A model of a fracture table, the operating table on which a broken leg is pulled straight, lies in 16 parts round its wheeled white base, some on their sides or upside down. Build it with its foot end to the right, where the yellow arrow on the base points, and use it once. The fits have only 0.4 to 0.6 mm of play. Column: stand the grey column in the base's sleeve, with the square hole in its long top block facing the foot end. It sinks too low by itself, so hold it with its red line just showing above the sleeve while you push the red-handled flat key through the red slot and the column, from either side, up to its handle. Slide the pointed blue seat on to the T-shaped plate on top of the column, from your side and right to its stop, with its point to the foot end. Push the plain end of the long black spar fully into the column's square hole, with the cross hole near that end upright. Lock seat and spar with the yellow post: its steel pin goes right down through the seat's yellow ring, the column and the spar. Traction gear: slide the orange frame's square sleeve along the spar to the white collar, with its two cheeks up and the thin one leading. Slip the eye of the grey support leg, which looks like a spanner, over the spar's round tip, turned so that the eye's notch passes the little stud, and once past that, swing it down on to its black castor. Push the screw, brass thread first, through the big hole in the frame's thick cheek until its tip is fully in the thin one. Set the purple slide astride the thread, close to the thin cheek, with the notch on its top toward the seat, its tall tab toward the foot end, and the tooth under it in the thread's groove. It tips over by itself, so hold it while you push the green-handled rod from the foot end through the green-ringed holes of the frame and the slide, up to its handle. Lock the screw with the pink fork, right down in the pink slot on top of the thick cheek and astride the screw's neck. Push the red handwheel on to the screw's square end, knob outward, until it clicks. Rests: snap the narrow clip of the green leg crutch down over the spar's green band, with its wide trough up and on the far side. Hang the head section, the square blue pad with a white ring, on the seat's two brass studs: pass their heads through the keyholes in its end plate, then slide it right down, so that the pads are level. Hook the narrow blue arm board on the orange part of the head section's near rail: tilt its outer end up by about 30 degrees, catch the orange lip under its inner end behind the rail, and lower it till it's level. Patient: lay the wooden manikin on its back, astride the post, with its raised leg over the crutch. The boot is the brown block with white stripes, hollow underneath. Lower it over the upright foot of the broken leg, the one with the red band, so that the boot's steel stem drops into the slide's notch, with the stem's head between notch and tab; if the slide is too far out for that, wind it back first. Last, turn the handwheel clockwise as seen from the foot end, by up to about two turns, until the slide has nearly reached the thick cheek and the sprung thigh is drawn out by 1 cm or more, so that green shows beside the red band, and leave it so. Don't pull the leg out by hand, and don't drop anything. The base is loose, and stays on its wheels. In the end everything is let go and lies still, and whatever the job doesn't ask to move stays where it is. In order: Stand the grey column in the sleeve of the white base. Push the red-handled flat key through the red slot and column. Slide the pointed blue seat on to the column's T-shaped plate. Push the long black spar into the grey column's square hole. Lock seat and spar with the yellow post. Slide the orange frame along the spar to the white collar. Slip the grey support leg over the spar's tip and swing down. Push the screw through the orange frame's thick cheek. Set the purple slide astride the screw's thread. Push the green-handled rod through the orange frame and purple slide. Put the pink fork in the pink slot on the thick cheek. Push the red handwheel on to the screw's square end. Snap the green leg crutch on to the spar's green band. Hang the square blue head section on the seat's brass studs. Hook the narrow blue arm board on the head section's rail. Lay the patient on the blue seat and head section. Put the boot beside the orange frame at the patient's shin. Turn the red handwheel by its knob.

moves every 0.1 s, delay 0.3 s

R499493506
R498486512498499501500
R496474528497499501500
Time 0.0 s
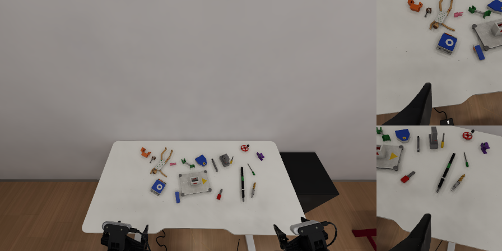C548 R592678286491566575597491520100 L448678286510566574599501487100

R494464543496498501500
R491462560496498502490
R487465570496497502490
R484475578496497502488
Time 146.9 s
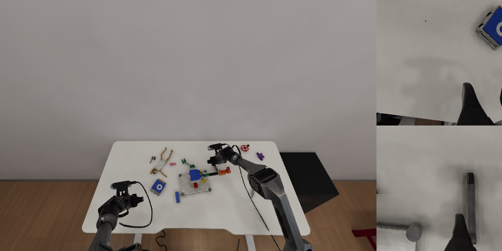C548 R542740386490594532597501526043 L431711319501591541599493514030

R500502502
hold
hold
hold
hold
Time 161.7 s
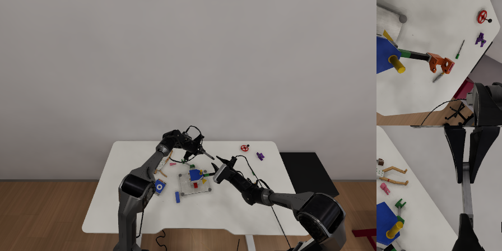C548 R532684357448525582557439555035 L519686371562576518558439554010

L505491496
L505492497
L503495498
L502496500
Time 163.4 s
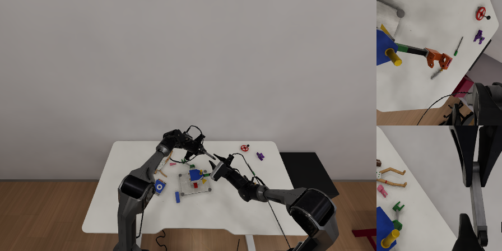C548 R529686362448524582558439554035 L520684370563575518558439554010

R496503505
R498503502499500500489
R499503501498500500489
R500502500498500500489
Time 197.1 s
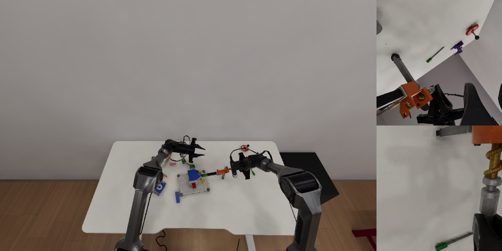C548 R573729369492594534486465593008 L523718390586548515517445582027

hold
R495500500500498500504
R489499499500497500500
R483500498
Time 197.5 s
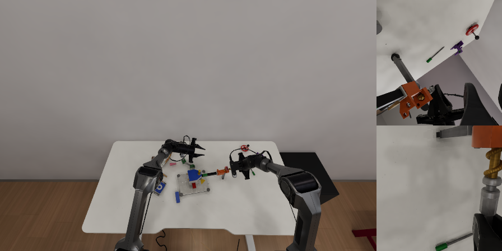C548 R573728369492594534486465593008 L523718390586548515517445582027

R481501496
R482501495
R484502495
R487502496
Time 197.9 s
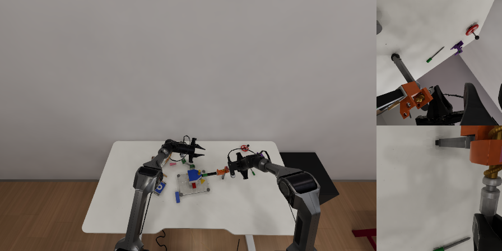C548 R570728369491593534483465592008 L523718390586548515517445582027

R490502497
R495502498
R497503499
R498503499
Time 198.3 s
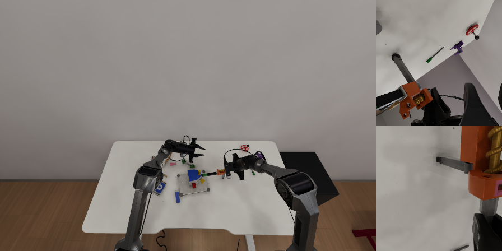C548 R565728368491593535483464592008 L523718390586548515517445582027

R498503499
R498503499
R498503498
R499502499
R500502499
hold
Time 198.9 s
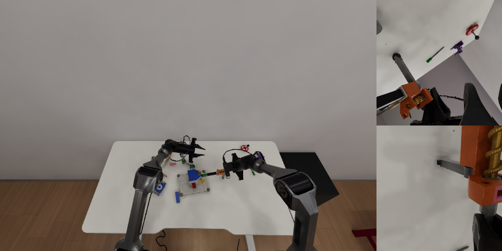C548 R564728368492593535483464592008 L523718390586548515517445582027

hold
hold
R501501499499501500490
hold
R501501499499500500516
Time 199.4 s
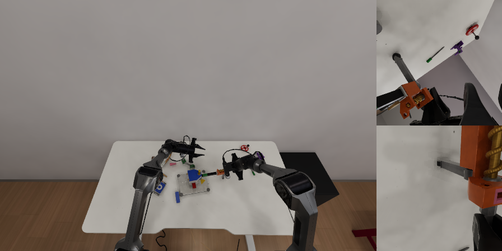C548 R564728368492594534483465592008 L523718390586548515517445582027

R501500500500500500516
R501500500500500500512
hold
hold
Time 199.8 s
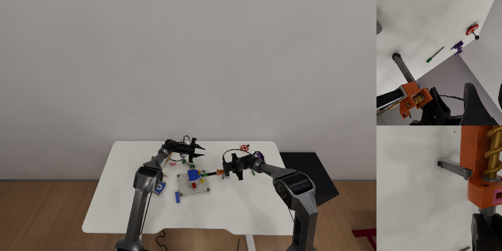C548 R564728367492594534484465592016 L523718390586548515517445582027

hold
R502491496 L489496500502500503500
R502482492 L479493500505500505500
R504475491 L455489498511500512500
R506473491499501501500 L435485498516500519500
R519483504497511505505 L418483493520500524500
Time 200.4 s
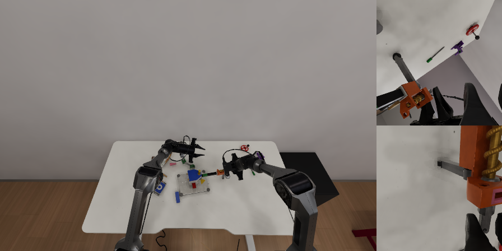C548 R564727367492594534484465592022 L523718390586549514518445581027

R532493516494521508505 L412483487521501527500
R552503533493533514509 L413486477520503528500
R563512543492540518507 L415488470519504529500
R572518544493543521509 L419491461517506529500
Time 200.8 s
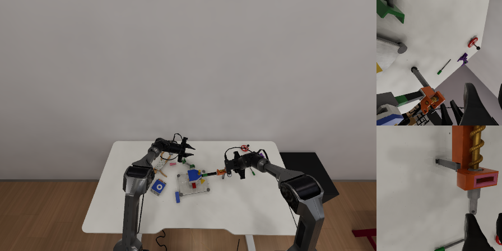C548 R566721367491594533490466594025 L504713388577560522529437572027

R574519542494543523506 L422492455516507529500
R577517537496541524509 L426494449514509530500
R578515534498540524506 L428496445513510530500
R576512528499536523508 L432499440511511531500
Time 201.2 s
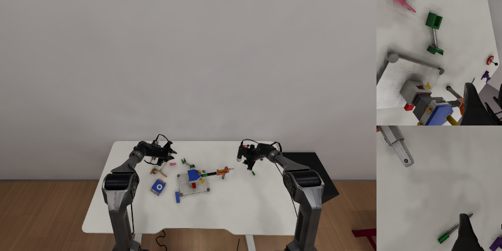C548 R586724380487594531535475590037 L477708378558575532550436558027

R572509523501533521505 L436501435510511531500
R553510517501524516500 L443505431508513531500
R535512514502517512500 L447507428507514531500
R515513511501509507500 L455510431505514529500
